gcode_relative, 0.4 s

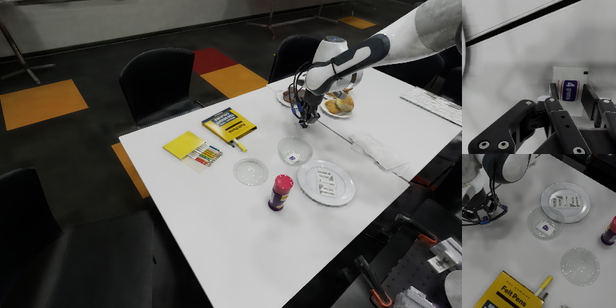R 673 -226 12, 0 0 -100, -91 41 0, 32. Camera 249 528 618, 53 -45 -72, -59 -80 7

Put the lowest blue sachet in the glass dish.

G91 G1 X-0.3 Y0.2 Z0.0 A-0.1 B-0.1 C0.0 S0.0
